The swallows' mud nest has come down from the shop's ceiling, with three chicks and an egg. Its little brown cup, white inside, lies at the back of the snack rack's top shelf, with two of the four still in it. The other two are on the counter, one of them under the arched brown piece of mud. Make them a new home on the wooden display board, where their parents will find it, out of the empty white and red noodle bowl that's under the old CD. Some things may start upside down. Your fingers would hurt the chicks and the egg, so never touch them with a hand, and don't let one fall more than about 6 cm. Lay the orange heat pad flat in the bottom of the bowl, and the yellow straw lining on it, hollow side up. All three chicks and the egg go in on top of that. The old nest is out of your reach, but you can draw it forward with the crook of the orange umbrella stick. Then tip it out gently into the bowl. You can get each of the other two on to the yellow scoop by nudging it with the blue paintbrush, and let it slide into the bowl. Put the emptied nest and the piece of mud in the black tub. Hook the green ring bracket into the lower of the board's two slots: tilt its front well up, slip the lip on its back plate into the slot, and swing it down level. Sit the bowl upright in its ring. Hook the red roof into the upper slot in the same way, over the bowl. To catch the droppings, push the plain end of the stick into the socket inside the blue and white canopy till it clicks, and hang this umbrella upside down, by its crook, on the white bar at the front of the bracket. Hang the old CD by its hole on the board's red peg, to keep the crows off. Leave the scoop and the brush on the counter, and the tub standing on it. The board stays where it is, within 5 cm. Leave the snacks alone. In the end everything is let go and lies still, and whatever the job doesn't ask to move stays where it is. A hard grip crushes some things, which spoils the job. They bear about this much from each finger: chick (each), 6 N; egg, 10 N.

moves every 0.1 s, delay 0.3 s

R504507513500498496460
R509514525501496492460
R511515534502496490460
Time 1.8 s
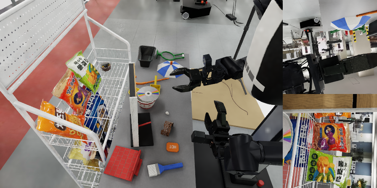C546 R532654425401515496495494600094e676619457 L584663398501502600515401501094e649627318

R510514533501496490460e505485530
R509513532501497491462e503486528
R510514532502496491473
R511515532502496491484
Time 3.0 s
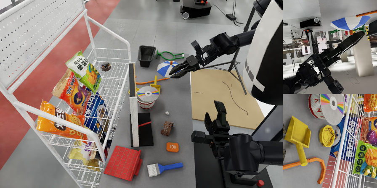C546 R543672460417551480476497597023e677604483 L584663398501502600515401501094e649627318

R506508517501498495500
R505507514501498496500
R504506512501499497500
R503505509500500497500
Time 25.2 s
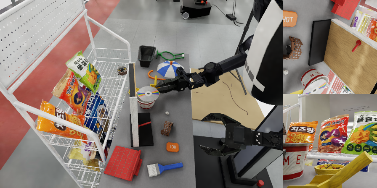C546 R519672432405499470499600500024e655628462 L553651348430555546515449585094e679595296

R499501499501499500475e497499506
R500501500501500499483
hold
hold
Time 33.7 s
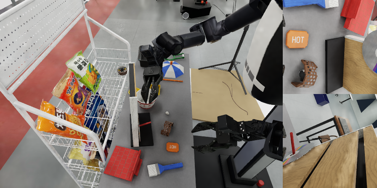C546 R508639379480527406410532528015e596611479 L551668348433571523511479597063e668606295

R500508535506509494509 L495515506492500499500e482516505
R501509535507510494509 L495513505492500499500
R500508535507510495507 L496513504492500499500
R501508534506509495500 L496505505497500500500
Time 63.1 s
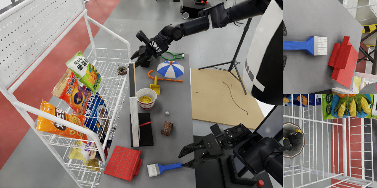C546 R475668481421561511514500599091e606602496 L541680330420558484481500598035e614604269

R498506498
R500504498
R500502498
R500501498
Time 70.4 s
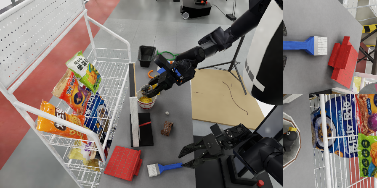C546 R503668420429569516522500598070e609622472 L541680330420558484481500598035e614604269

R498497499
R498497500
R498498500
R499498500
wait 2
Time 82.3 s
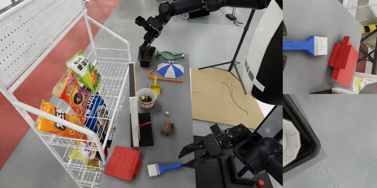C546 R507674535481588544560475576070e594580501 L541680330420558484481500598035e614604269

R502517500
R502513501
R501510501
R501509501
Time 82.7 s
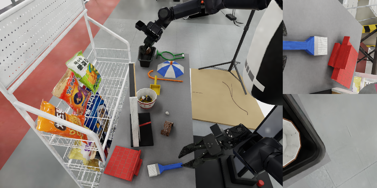C546 R507679535481588544560475576070e593582499 L541680330420558484481500598035e614604269

R501509500
R501508501
R501508501
R501508501
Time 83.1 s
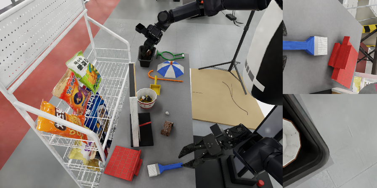C546 R507683535481588544560475576070e591584498 L541680330420558484481500598035e614604269

R501505501501500500514
R501502501501500500509
R500501500501500500507
hold
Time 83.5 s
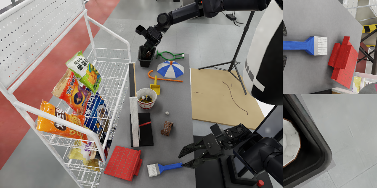C546 R508686535481588544560475576070e591585497 L541680330420558484481500598035e614604269

hold
hold
hold
hold
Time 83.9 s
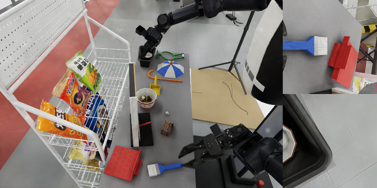C546 R508686535481588544560474576078e591585497 L541680330420558484481500598035e614604269

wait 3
R500486500
R500473500
R499456497499499501500
R498447491499498501500
R499464478498493501500
R500486465497489501500
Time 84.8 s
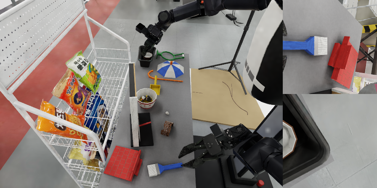C546 R509677535482587545560473576078e594582500 L541680330420558484481500598035e614604269

R505500460497487500500
R504500473498491500500
R504499475498492500476
R505499469498490500476
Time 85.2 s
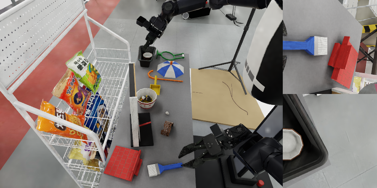C546 R509668524476588540550476583078e600578505 L541680330420558484481500598035e614604269

R506499462498488500481e512504504
R504500474498491500491e509504502
R504500475498492501500
R504498471498490501500
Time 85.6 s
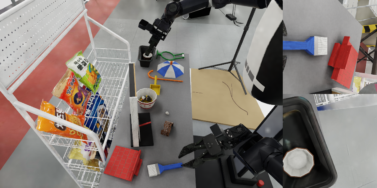C546 R511668512471589535538478590056e604577507 L541680330420558484481500598035e614604269

R505499461497488500500
R504499474498492500500
R505500476498492500500
R506500471498490500500
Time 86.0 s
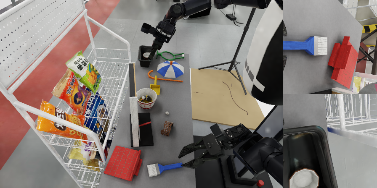C546 R513668500466590528526481595055e606578508 L541680330420558484481500598035e614604269

R507500463498488500500
R505501474499491500500
R505501475498491500500
R506500469498490500500
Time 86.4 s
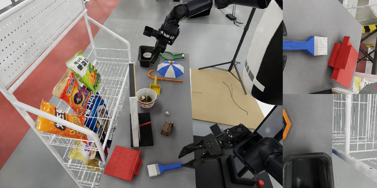C546 R515668488463590521513483598055e607578509 L541680330420558484481500598035e614604269

R507500463498488500500
R505500474498491500500
R505500474498492500500
R506500469498490500500e498508497
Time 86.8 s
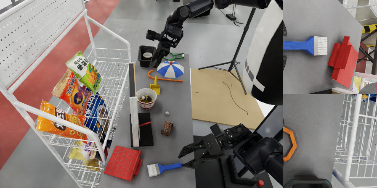C546 R517668476460591514499485599055e607579508 L541680330420558484481500598035e614604269

R507501461498487500500e496510495
R504500473498492500500
R504499474498492500500
R505499469498490500500
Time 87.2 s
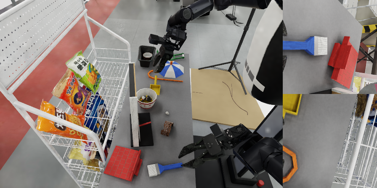C546 R520668464459591506485487598055e606581507 L541680330420558484481500598035e614604269

R506499461497488500500
R504499474498492500500
R504499475499492500500
R505499469498489500500
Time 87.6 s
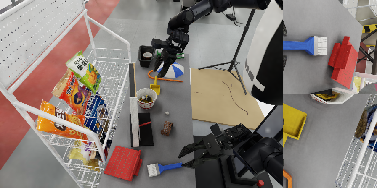C546 R522668452458591497473490596055e604583506 L541680330420558484481500598035e614604269

R507499461497487500500
R504499476499492500500
R504500475499492500500
R505500469498490500500
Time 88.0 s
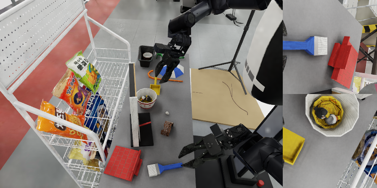C546 R524668440459591490460492591055e601584503 L541680330420558484481500598035e614604269

R507499462497488500500
R505499475499492500500
R504499476499492500500
R505500470498489500500
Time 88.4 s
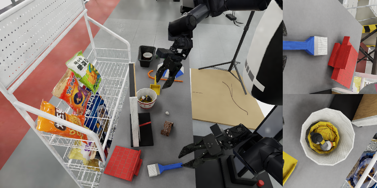C546 R526668428461590482448495585055e597586500 L541680330420558484481500598035e614604269

R506500463498488500500e489511486
R505499476499492500500e493509489
R505499474498492500500
R504499471498490500500
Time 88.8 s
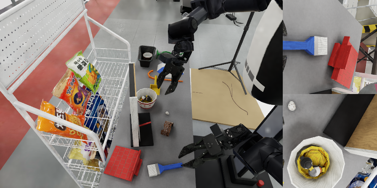C546 R528668416463590475436495577055e593588496 L541680330420558484481500598035e614604269

R506499462497488500500
R503500477499492500500
R505500477499492500500
R505500471499490500500
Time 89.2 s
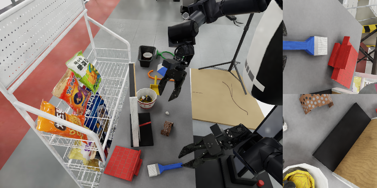C546 R530668403467589467426498568055e589591491 L541680330420558484481500598035e614604269

R506500466498489500500
R504500477499492500500
R503501483499494500500
R502500484499494500500
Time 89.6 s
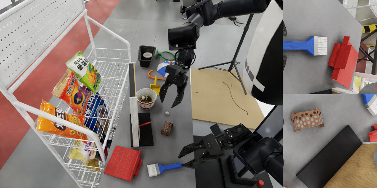C546 R532668391472588461418499557055e584592486 L541680330420558484481500598035e614604269

R503500485499495500500
R501500488500496500500
R501500490500497500500
R500500492500498500500
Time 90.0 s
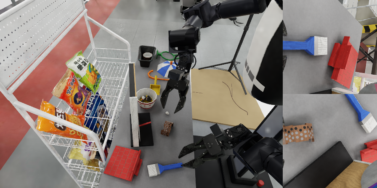C546 R534668385475587458414500550055e581592482 L541680330420558484481500598035e614604269

R501500494500498500500
R501500494500497500500
R501500494
R501500495500498499500e499504496
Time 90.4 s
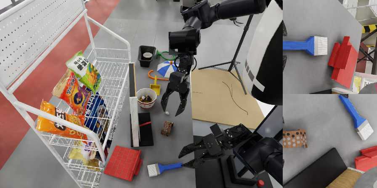C546 R534668381476587456412500547055e579593479 L541680330420558484481500598035e614604269

R500500498
hold
hold
hold
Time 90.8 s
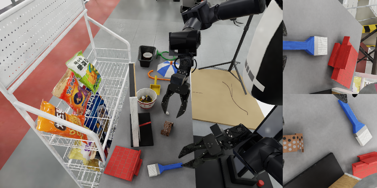C546 R535668379478587456410500544055e578593478 L541680330420558484481500598035e614604269

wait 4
R498508497500498500500
R496517495499495500500
R499514497500497500500
R499512499501498500500
R499512495
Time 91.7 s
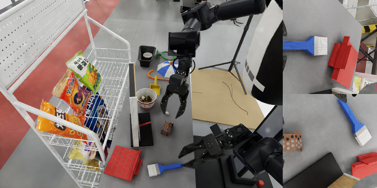C546 R534671377480586454409501541055e578593477 L541680330420558484481500598035e614604269

R499514497500498500500
R500511497
R500507499
R500506498
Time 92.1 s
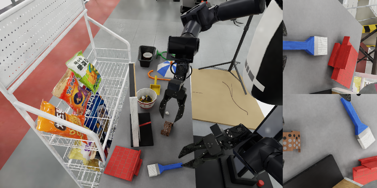C546 R533675376481587454408500539055e578594475 L541680330420558484481500598035e614604269

R500507498500499500500
R501508498
R501508498
R500507499
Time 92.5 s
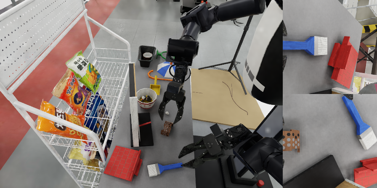C546 R532678376481587454408500538055e578595474 L541680330420558484481500598035e614604269

R501505499500500500460
R501502500500500500460
R501501499500500500460
R501501499500500500468
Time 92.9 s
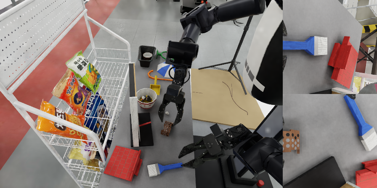C546 R532680376481587454407500538047e578595473 L541680330420558484481500598035e614604269

R501501500500500500468
R501501500500500500468
hold
hold
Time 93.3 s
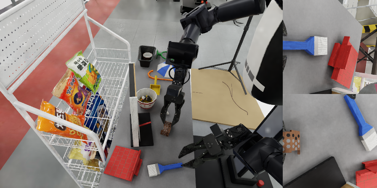C546 R532680375481587454407500538033e577595474 L541680330420558484481500598035e614604269

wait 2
R500488500
R500475500
R495457507
R492448514501500501490
R489459525503500501490
R488473529503500500490
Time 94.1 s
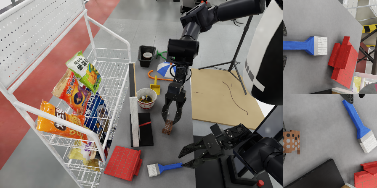C546 R534673376483587454407502537033e577592475 L541680330420558484481500598035e614604269

R491484535503500499490
R493488522
R493490523502500500490
R495491529503500499490
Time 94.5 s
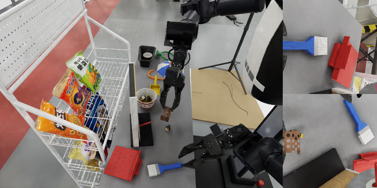C546 R531661388484589457407501538033e576585481 L541680330420558484481500598035e614604269

R489489538504501499490
R493492525503500500490
R493494524503500500490
R495495530503500499490
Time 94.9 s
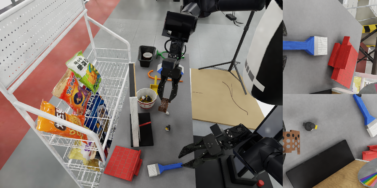C546 R529658399485591461407501538033e578579487 L541680330420558484481500598035e614604269

R490493538504501499490
R493494524
R493495523503500500490
R493496531503500499490
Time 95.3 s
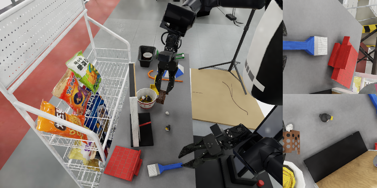C546 R526656411487593465407501538033e580574491 L541680330420558484481500598035e614604269

R491495538504501499490
R493496526
R494496524502500500490
R493496530503500499490
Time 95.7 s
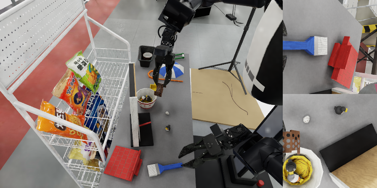C546 R524655422488594469408501538033e583569495 L541680330420558484481500598035e614604269

R491496538504501499490
R493496524
R493496526503501499490
R493496530503500499490
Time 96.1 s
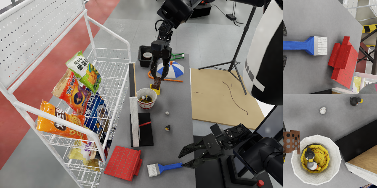C546 R522654434489596473408501538033e585566498 L541680330420558484481500598035e614604269

R490495539504501499490
R494497526
R493496525502500500490
R493496531503500499490
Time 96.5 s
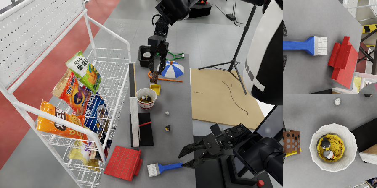C546 R519654445491597477408501538033e588562500 L541680330420558484481500598035e614604269

R491495539504501499490
R494496525
R494496525503501499490e504501503
R493496531503501499490e503501502
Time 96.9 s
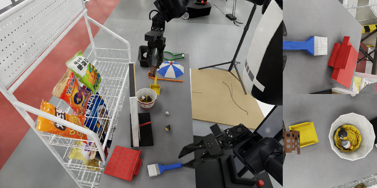C546 R517653457493598481408501538033e590560502 L541680330420558484481500598035e614604269

R491495536503501499490
R494496526
R494496525503501499490
R493496531503500499490
